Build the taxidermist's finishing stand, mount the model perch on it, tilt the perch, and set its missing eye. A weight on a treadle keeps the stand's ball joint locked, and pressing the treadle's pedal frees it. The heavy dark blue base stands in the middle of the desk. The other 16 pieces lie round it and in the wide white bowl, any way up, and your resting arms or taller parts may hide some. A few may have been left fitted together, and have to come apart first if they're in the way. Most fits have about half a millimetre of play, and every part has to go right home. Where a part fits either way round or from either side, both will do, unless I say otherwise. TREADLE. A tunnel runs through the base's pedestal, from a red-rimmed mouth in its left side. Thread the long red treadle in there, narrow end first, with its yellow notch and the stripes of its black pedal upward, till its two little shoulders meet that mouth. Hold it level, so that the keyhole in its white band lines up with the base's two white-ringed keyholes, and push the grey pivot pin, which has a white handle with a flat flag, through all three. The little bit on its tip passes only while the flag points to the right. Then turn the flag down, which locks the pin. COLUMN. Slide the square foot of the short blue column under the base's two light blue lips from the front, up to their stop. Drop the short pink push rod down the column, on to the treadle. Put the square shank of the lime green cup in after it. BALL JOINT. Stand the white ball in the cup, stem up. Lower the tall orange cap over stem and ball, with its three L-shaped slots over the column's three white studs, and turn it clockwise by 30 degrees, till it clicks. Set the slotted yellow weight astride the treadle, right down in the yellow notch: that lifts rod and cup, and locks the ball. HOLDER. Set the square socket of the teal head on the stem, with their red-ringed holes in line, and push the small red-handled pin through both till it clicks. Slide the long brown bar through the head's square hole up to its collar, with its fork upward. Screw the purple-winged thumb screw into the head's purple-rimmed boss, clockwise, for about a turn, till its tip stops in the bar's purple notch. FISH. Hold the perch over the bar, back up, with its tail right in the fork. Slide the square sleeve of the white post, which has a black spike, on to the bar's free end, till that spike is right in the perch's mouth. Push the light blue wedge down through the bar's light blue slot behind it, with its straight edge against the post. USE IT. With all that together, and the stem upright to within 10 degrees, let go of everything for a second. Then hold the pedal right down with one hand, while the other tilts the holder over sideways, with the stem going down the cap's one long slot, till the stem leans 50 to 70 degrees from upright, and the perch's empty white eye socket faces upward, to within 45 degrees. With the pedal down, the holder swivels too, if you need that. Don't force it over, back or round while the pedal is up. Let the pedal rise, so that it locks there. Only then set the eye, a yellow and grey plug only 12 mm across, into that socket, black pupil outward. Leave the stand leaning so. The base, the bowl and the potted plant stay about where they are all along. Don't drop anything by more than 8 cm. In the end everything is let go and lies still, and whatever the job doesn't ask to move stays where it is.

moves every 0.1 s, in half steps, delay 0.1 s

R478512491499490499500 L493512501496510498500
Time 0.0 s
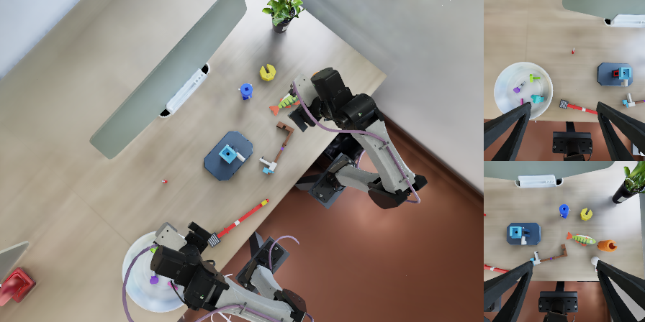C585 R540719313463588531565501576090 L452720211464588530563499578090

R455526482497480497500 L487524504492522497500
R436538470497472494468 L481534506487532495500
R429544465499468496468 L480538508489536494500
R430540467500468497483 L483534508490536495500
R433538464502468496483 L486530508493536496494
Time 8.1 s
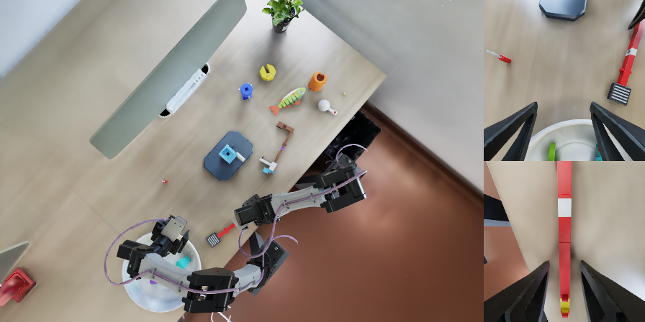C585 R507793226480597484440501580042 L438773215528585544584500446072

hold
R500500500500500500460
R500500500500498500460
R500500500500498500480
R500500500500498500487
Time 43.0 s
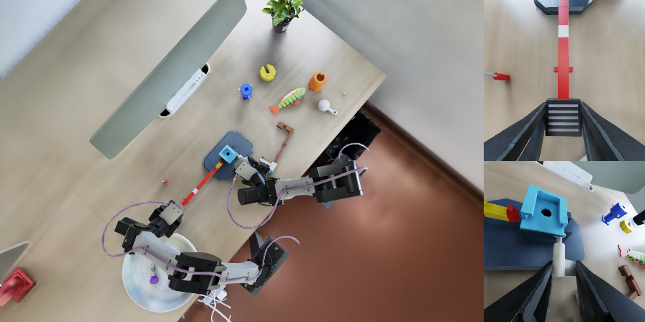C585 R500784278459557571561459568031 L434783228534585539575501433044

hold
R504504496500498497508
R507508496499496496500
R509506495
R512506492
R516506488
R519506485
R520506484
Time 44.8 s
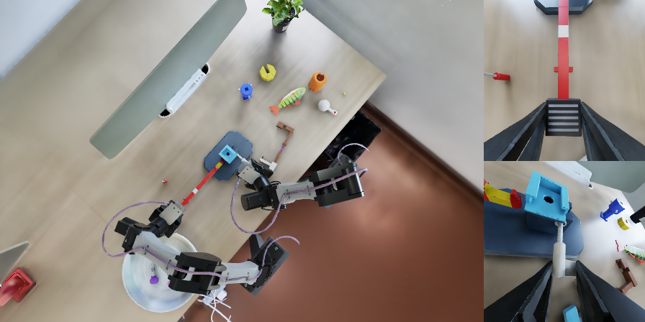C585 R504785275461557572561457567031 L434783228534585539575501433044

R510496493
R509496495
R504496499
R501496501
hold
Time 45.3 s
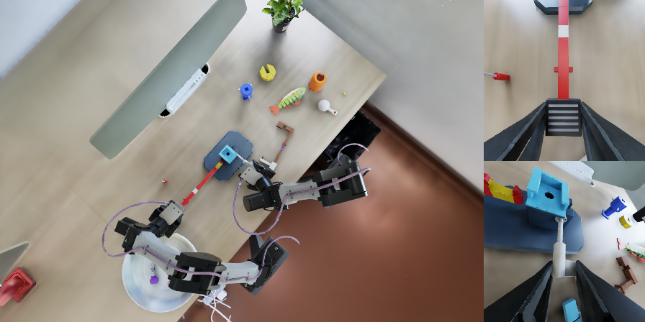C585 R505785273460559570560459569031 L434783228534585539575501433044

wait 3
L501500504
L504500507
L504500510
L505502511
L504502510
L503502506
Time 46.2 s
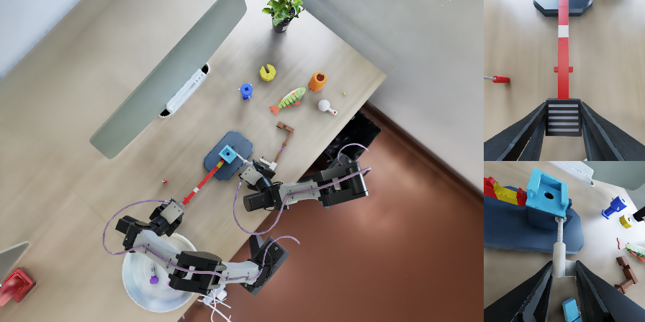C585 R505785273460559570560459569031 L435783229535585539574500433044

hold
hold
hold
L500500503500498500490
L500498503
L500496503
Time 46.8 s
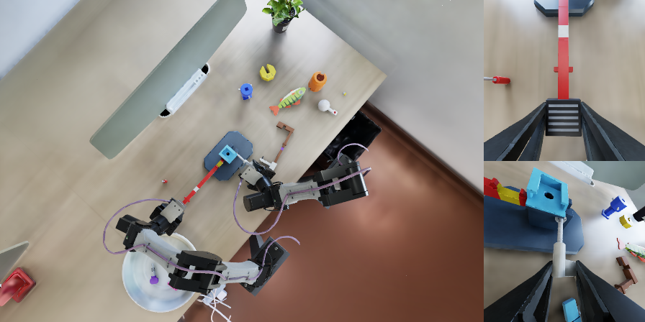C585 R505785273460559570560459569031 L435783229535585539575500433044

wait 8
L501498499499500499490
L503498497
L503498497
L503498497
L503498497
L503498497
L503498497
L503498497
hold
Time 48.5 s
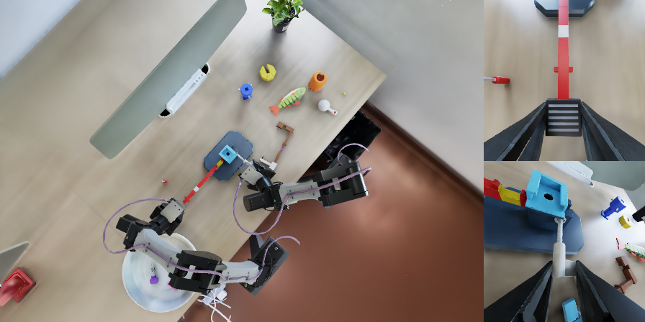C585 R505785274460559570560459568031 L435783229535585539575500434044

hold
L501498504
L503498509
L501500507
L500500506
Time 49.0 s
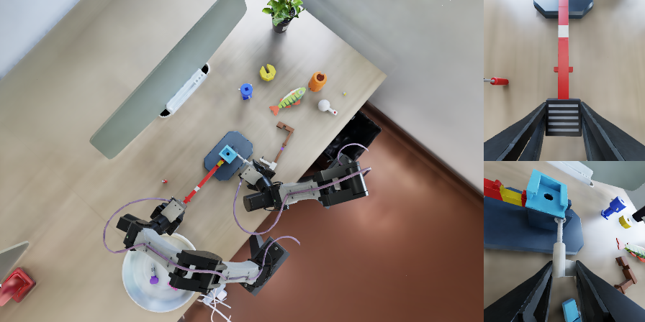C585 R505785274460558570560459568031 L436783230536585538575499434044

hold
hold
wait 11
L504500504
L508500509503500500490
L511500512
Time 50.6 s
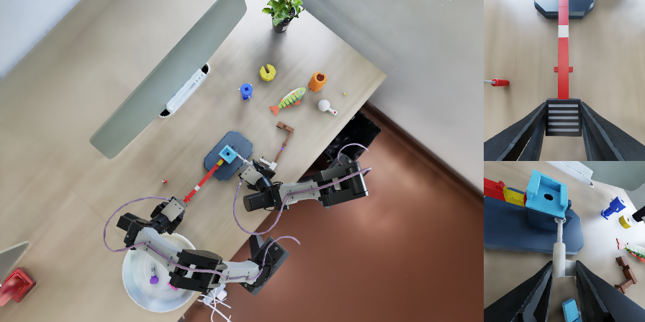C585 R505785274460558570560459568031 L436783230535585538575499434044

L514500515
L515496516
L514494517
L514494517
L514494515
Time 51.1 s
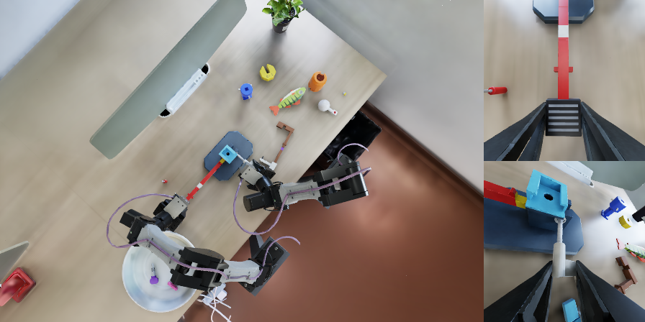C585 R505785274460558570560459568031 L438784233536585538574499433044

L511494512
L511494512
L512494513
L512494513
L512494513
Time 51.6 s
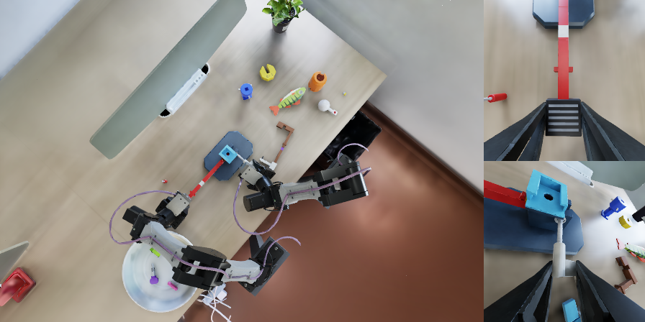C585 R505785274460558570560459568031 L440783236536585538574499433044

L512496513
L511496512
L508494509
L505494506
L503494503
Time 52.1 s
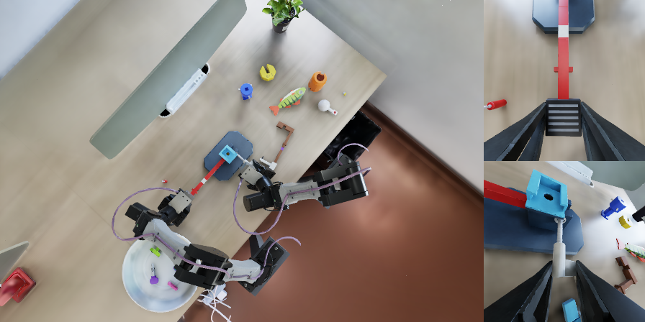C585 R505785274460558570560459568031 L442783237536585538574499433044

L503494503
L503494503
L501494501
L501496501
L500496503
hold
